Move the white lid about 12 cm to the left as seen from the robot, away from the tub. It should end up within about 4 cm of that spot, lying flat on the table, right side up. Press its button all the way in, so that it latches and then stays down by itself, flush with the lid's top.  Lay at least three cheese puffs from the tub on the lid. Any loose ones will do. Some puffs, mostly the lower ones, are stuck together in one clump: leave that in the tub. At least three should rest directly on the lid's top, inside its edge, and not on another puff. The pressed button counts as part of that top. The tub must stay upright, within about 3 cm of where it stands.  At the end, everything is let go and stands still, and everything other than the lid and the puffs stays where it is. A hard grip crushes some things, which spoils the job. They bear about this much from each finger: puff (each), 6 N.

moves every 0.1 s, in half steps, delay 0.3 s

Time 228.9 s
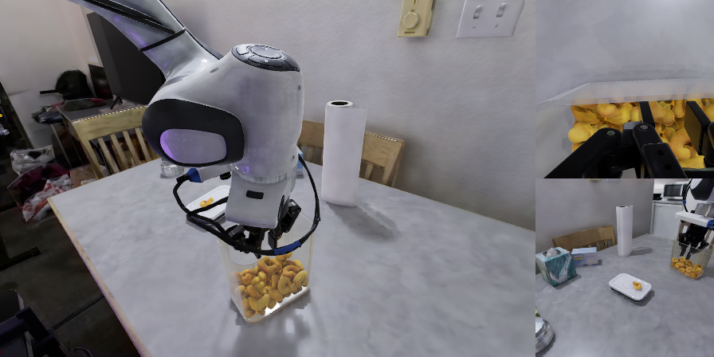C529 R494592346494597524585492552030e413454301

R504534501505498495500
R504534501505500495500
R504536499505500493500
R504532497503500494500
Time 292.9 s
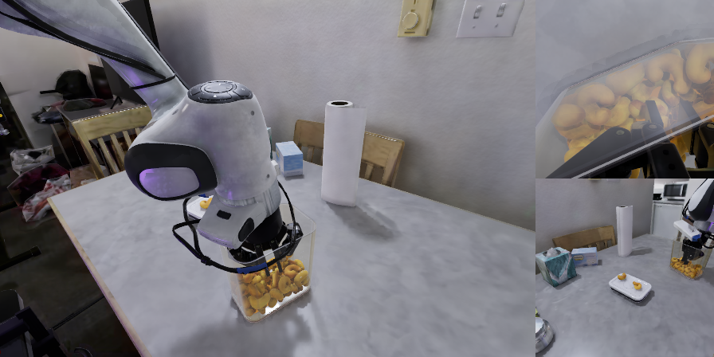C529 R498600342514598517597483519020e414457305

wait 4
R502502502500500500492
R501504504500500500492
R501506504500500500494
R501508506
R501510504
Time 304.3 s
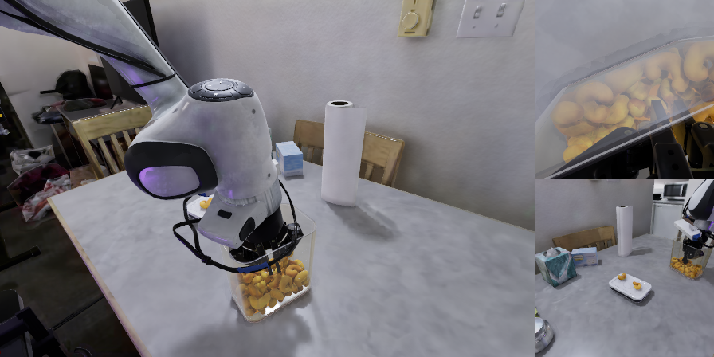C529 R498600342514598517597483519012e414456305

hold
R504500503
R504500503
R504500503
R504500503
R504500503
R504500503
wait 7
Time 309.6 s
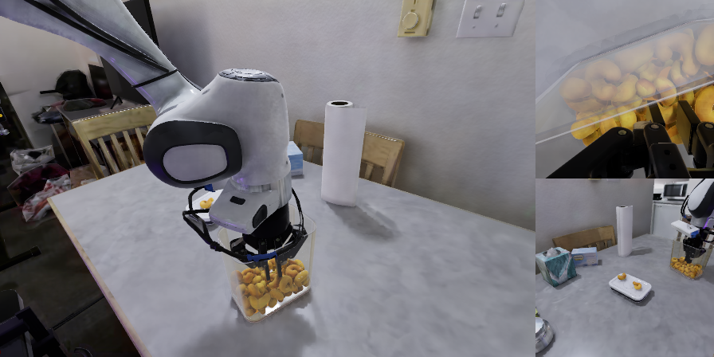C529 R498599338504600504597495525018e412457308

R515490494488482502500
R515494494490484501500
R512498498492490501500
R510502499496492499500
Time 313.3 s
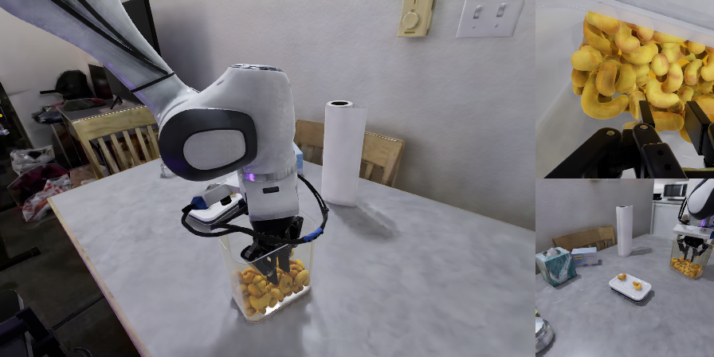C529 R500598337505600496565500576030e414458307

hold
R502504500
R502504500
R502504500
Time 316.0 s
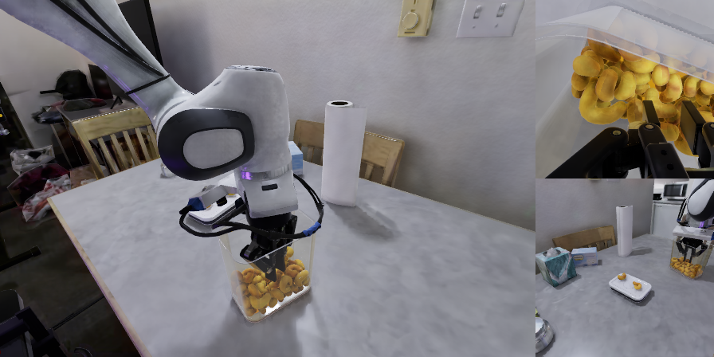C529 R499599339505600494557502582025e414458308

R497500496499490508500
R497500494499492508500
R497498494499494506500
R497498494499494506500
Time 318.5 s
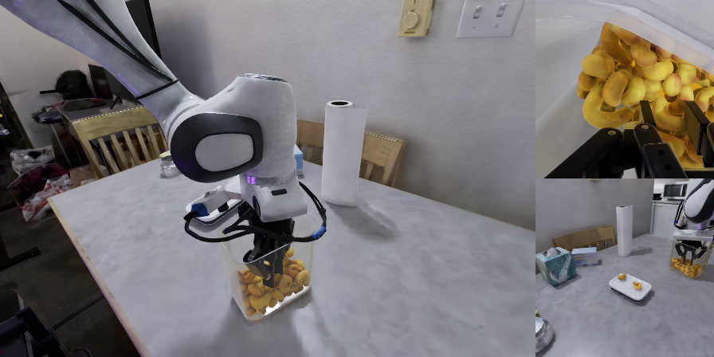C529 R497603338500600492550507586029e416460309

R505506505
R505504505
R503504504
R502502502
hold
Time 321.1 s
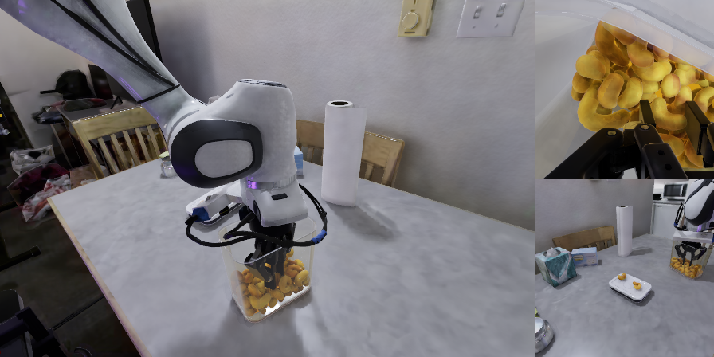C529 R498604338501600493551506586029e417461309

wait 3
R500498502
R500496502
R498494502
R496492501
R496488501
R496486501
R496484499
R498482498
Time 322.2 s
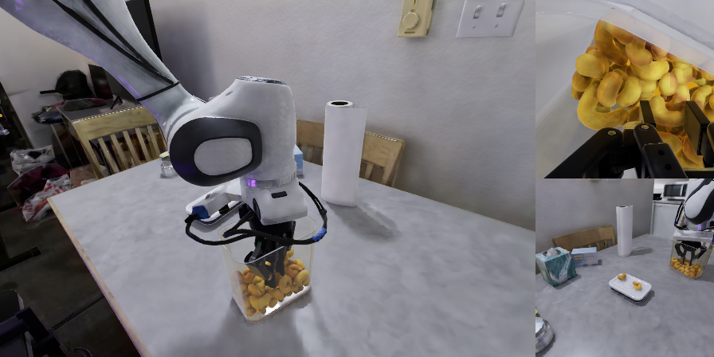C529 R498603338501600494551505586029e416460308

R499482496
R499482494
R497486492
R497492490
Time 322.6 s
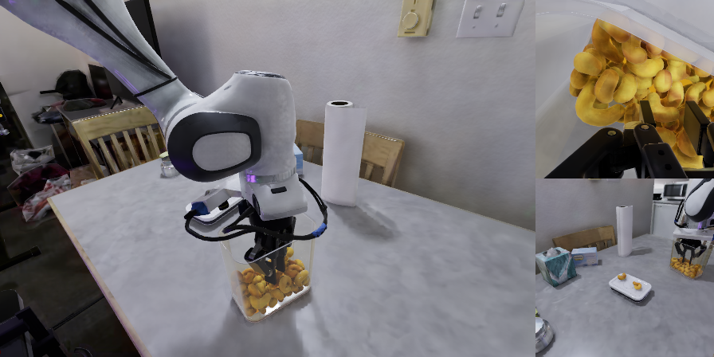C529 R499600339502600495551504586029e416459308

R495494489
R495496489
R495498489
R495496489
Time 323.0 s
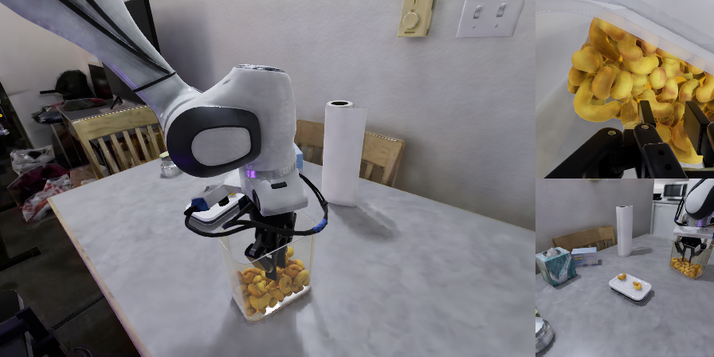C529 R499599340502600495551503586029e415459307

R499496490
R501496492
R503498496
hold
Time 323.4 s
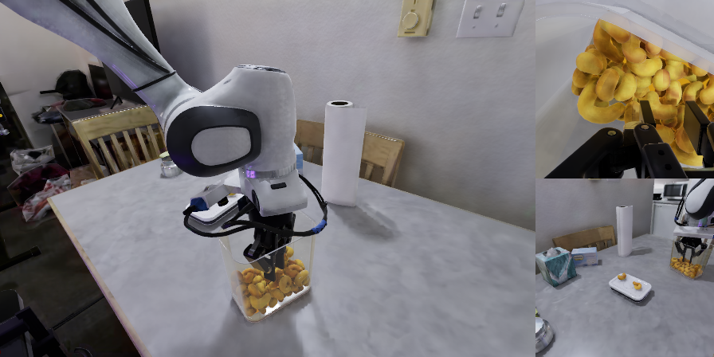C529 R498599339501600495551504586029e415458307

hold
hold
R504502501
R504502501
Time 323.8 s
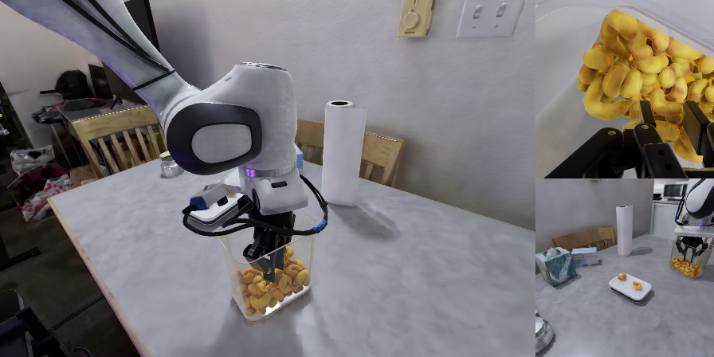C529 R498599338501600493550506586029e415458307

R504502501
hold
hold
hold
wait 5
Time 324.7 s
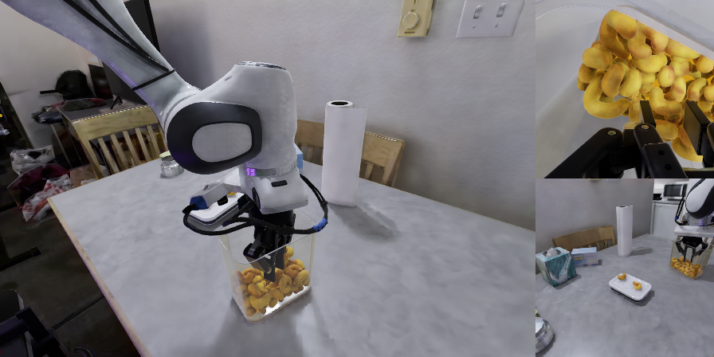C529 R498598338501600493551505586029e415458307

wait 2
R502500500502508498500
R502498502504516499500
R501498504506530497500
R501498504509538495500
R501498506513546494500
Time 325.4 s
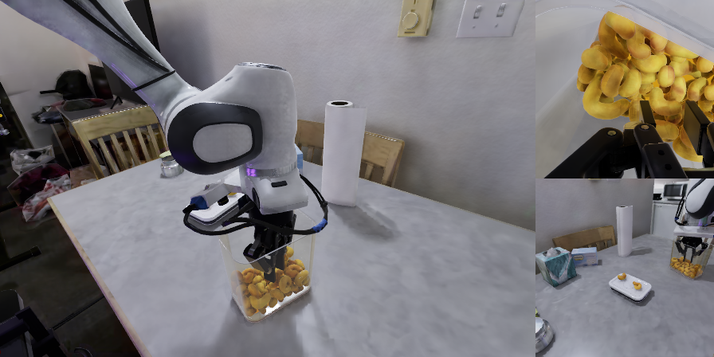C529 R498599338501600493553506584029e415458307

R501500510515550492500
R499500510515554490500
R497500508515554490500
R495500507515554492500
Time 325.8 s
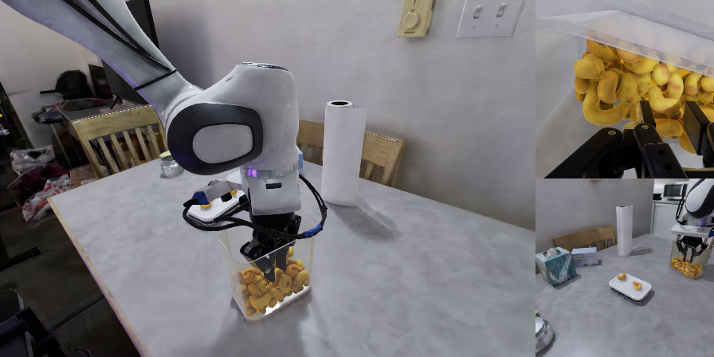C529 R499599338501600495569503572029e415458307

R495500505517554492500
R496500503517556492500
R496498501517556492500
R494498501515552494500
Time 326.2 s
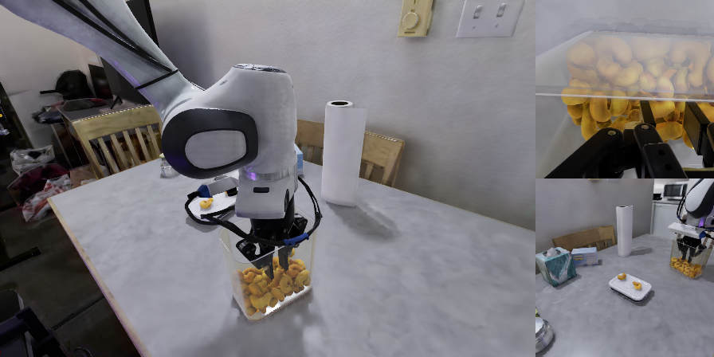C529 R499599340503600500585498552029e414458308

R494496501515548494500
R494496499513540496500
R494494497513534496500
R493494495509524495500
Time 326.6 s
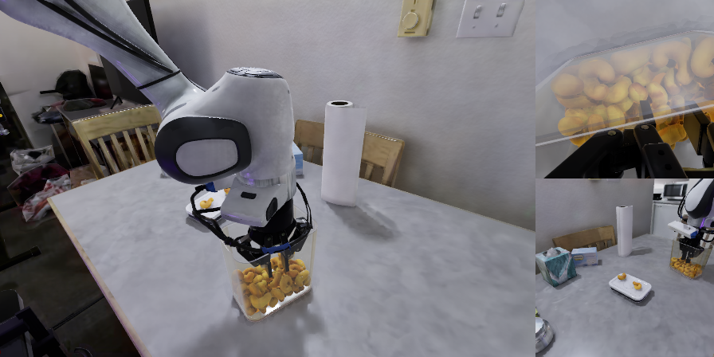C529 R500600341505600504596494529029e414458308

R493494495507514495500
R493494495507510495500
R493492495507506495500
R493492495505506495500
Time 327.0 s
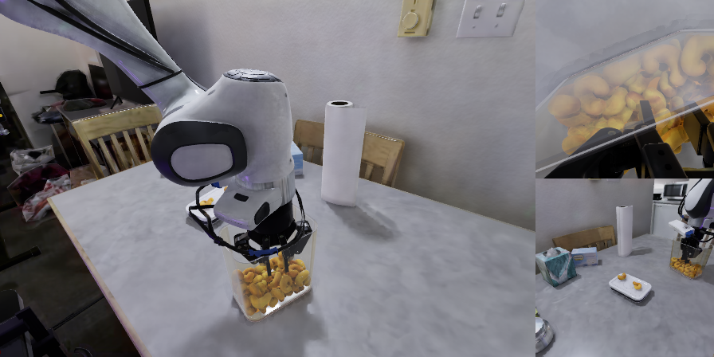C529 R500600341506600506598493517029e414458308

R493492495505504495500
R493492495504502497500
R492492497
R494490497
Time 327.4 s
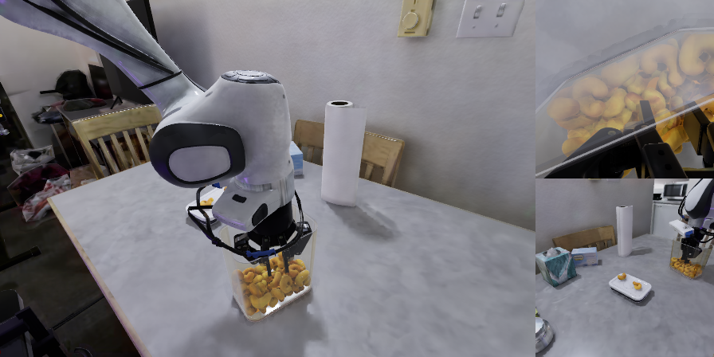C529 R500600341507599507599492514029e413458308

R498492498
R500496500
hold
hold
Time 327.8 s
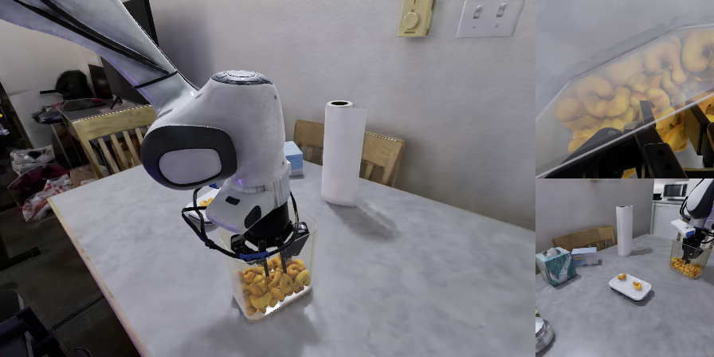C529 R499599341508599509599491513029e412457308

hold
hold
hold
hold
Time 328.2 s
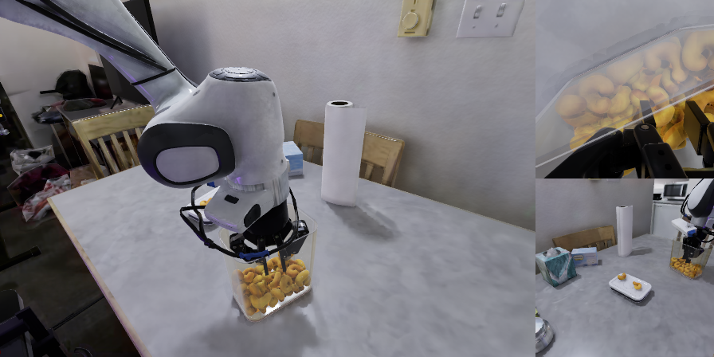C529 R499598341508599509599490514029e412457307

hold
hold
hold
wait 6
R504498503
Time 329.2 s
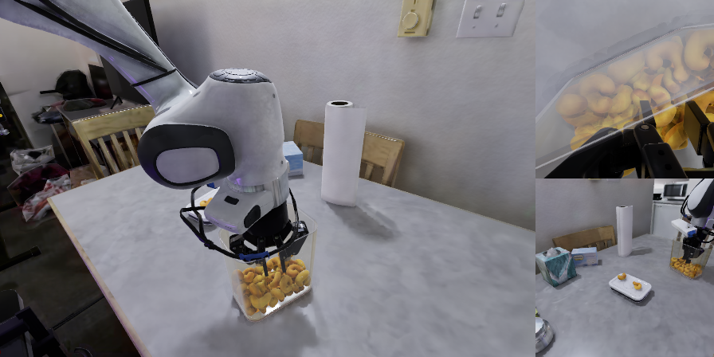C529 R498599340508599509599491514029e412457308

R504498503
hold
hold
hold
hold
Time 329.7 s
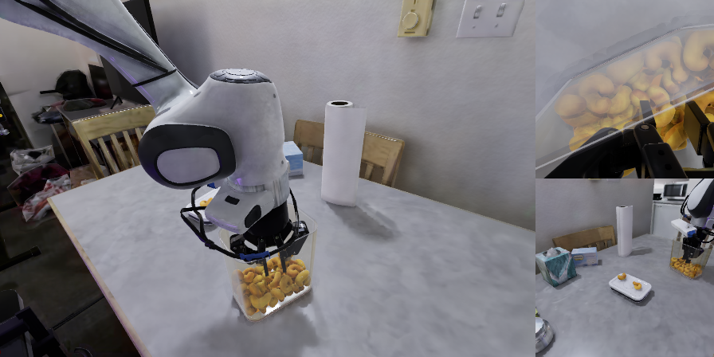C529 R499599341508599509599490514029e412457308

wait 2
R500500502502504498488
R501502504503508496488
R503504504505512495491
R503506506505514493500
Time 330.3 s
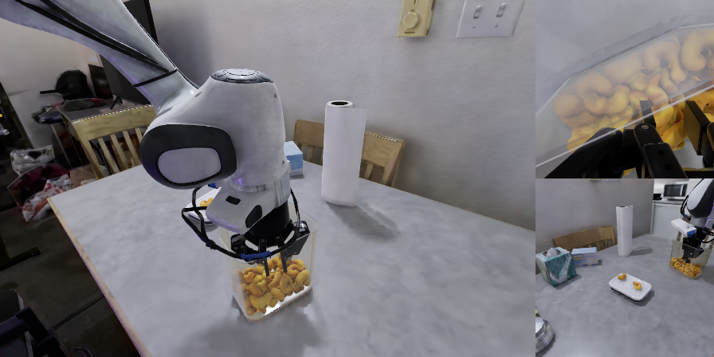C529 R499599341508599509599490514026e412457308

R501508506505516491500
R499508506503516490500
R496506503503514492500
R494504501503512494500
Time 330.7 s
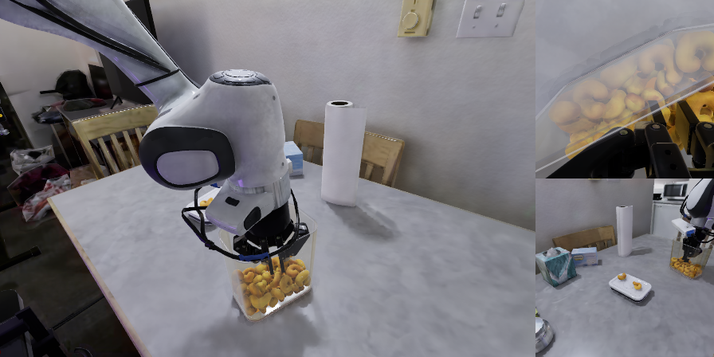C529 R500599342510599511599489509017e412457308

R494502499501508494500
R494500497501506496500
R494500497501506496500
R494500497501506496500
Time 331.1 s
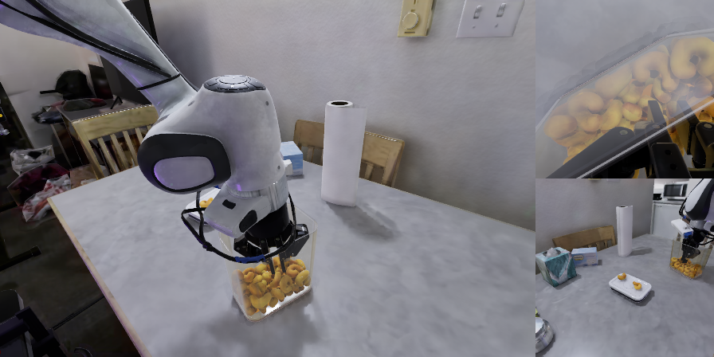C529 R500600343513598512599487505017e413458309

R492500497
R492498497
R494496497
R498494500
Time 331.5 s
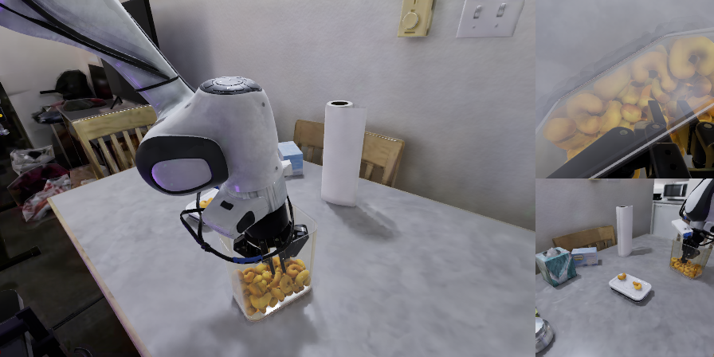C529 R500601342514598512599485503017e413458309

R500492500
R500492502
R498492502
R498496500
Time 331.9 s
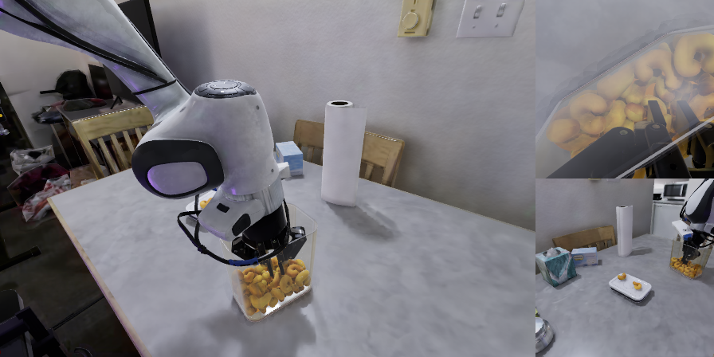C529 R500601342515598511599485502017e412458309

R496498499
hold
hold
hold
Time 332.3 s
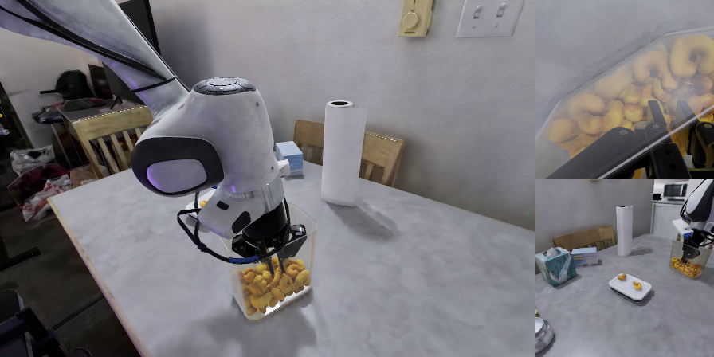C529 R500600342515598512599484502017e412458309

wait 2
R502502500
R502506502
R504508503
R504510503
R506512503
R506514503
R508516503
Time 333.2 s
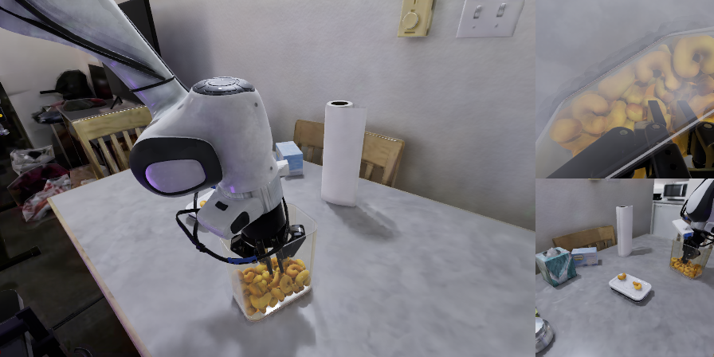C529 R499600342515598512599485502017e412457308

R508518501
R510518501
R510518501
R510518501
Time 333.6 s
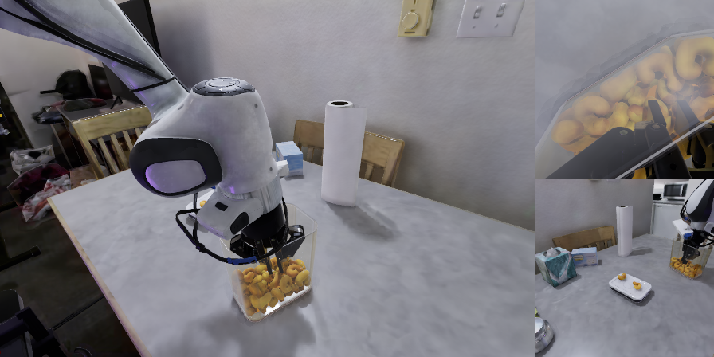C529 R499600343514598512599485502017e412457308

R512518502
R512516502
R512514502
R512512504
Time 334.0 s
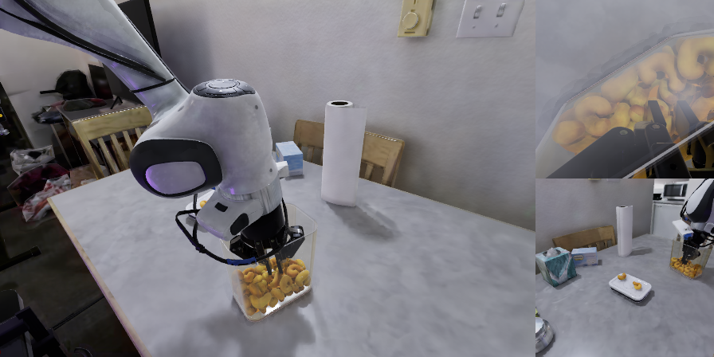C529 R499601342514598512599486502017e413458308

R510510503
R508504503
R506500501
hold
